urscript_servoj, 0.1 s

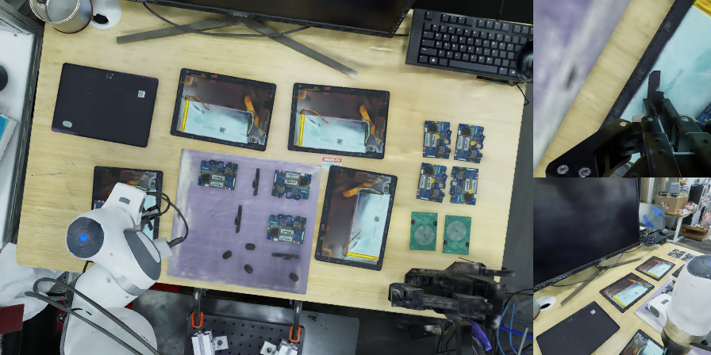R joints 25 18 11 -142 -11 160 13, 375 282 21, -1 -2 -100, -53 85 -1, 12. Camera 522 1 1103, -1 0 -100, 13 -99 0
servoj([0.4276, 0.3213, 0.1942, -2.4722, -0.1904, 2.7909, 0.2192])
rq_move(221)

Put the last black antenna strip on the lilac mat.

servoj([0.3810, 0.2454, 0.2356, -2.5190, -0.1496, 2.7618, 0.1053])
rq_move(255)
